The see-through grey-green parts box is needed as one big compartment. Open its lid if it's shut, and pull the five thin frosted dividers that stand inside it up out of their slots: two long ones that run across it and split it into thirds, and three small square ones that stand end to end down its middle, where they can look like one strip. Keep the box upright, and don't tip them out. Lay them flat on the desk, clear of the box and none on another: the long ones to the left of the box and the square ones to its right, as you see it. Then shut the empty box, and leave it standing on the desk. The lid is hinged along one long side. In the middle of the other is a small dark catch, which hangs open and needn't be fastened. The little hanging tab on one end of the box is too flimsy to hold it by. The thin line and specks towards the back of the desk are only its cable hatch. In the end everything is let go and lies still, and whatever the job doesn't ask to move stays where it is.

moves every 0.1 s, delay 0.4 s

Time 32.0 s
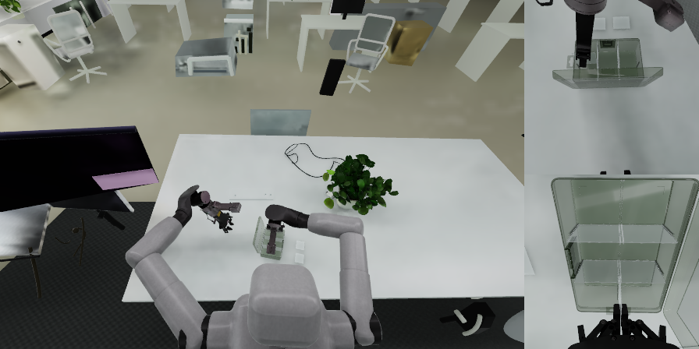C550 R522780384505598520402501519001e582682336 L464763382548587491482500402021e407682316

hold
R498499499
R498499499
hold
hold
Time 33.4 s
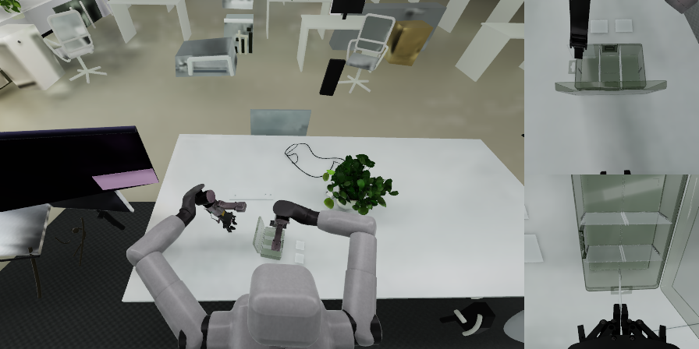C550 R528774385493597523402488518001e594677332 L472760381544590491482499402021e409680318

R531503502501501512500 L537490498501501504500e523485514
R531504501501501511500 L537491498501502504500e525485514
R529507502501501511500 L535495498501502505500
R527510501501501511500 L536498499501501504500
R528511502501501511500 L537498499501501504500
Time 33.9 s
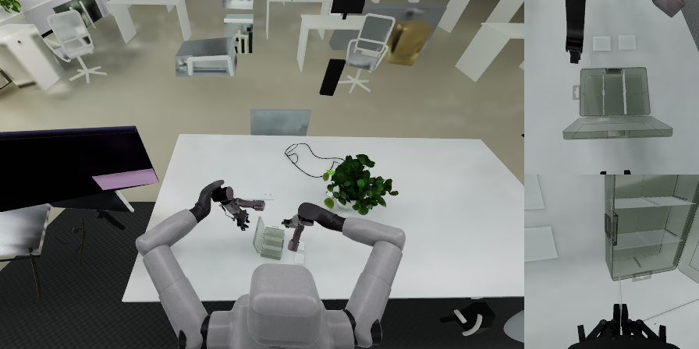C550 R541774386472592527407467517001e613678322 L490753380538592493482500402021e417675323

R528515501502501512500e519518480 L537502499501501504500
R528519502502502512500e516520482 L538505499501501504500
R524519500500502510500 L532506498
R522520501501501510500 L527515498501500502500
R522522502502501512500 L524525499
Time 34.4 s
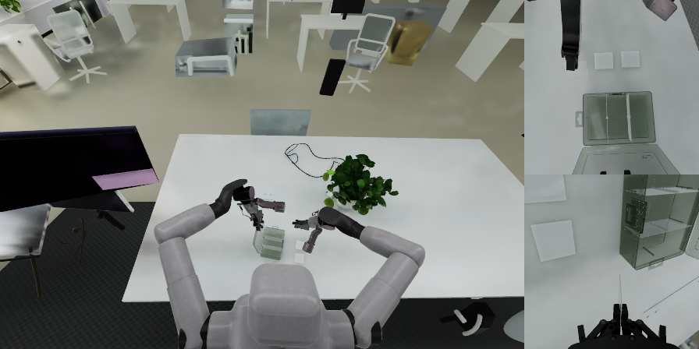C550 R553777387452582530417447513001e624683312 L507752379530595494480500402021e431672330

R521521500500502508500 L519523496499501502500
R514522498499501505500 L512526497
R505521499501500505500 L508533499
R504523498500500504500 L506536497
R504516498499500503500 L504523497
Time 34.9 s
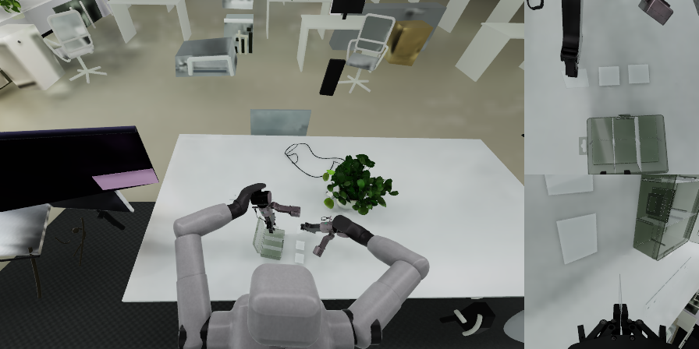C550 R562785388437570533429431513001e627691308 L520760378526596495480500402021e442675334

R504508499500501501528 L504518498
R503503499500501499528 L504518500
R502502498500500499522 L503519498
R502500499500500500505 L502516499
R502500500 L502513499
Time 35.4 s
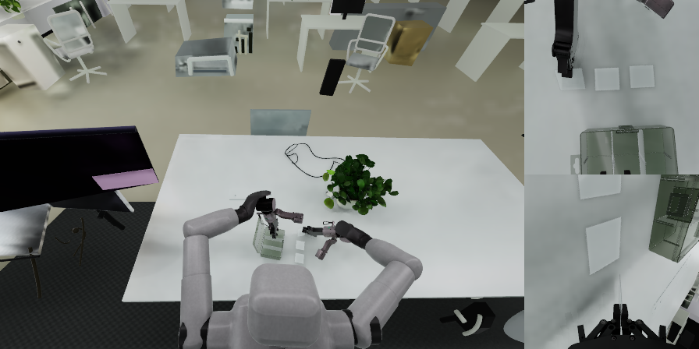C550 R563792388432565534434425512006e626696309 L524772378526596495480500402021e447682336

R503501500 L502511499
R502501500 L502509499
L502509499
L502509499501500501500
L501509499
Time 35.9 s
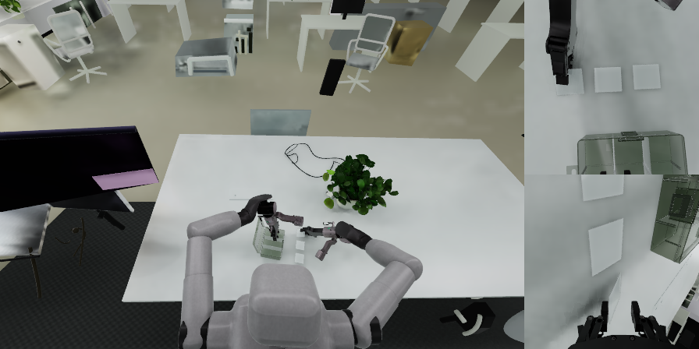C550 R563792388433565534434426512028e626696309 L525779377526596494480500402021e449686336

L501505499e500509499
L500503499e499508499
L501501499
hold
hold
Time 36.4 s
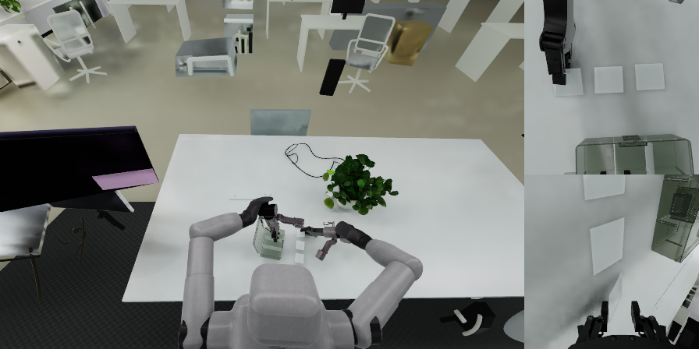C550 R564792388433566534434426512028e626696309 L525782378524597496479501402021e450688336

hold
R510489498497501501500 L500508500
R521478496495502502500 L500516500
R516481501498503502500 L500514499
R511480499494505504507 L500515498
R510475493488506507507 L500518500
